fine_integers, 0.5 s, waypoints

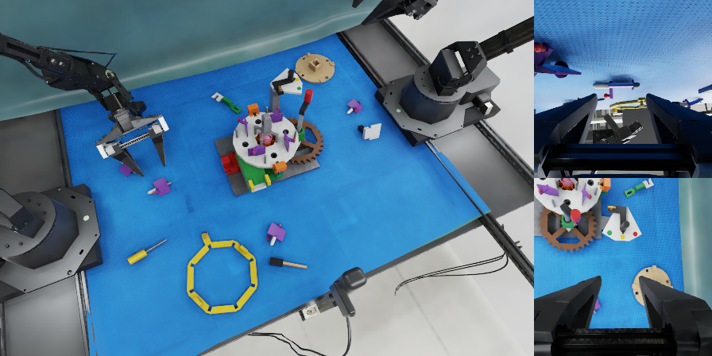R 92 -247 298, 23 54 -81, 97 -3 25, 37. L 84 237 34, -71 -13 -69, 11 -99 7, 47. Camera -331 135 646, 42 -20 -89, -39 -92 2
9194,-24681,29776,-19374,-20187,-8443,3717,8386,23671,3403,27945,1077,-11788,4677

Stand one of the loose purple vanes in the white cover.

9181,-24676,29776,-19440,-20084,-8420,3834,6016,23353,1272,28023,894,-11922,4752
